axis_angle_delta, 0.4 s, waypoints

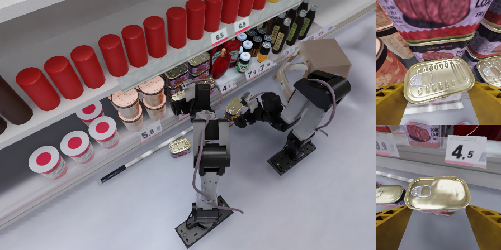R 290 -195 102, 81 22 -55, 26 -97 -1, 93. L 437 14 193, 84 -9 -54, -13 -99 -4, 92. Camera -108 379 1060, 43 -30 -86, -57 -82 0

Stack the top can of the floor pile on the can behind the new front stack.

right position: 2.0 0.5 -1.0; rotation: -0.27 -0.84 0.47 2.1; gripper: 9.4
left position: -0.6 0.0 -4.8; rotation: 0.27 0.80 -0.53 4.2; gripper: 6.9
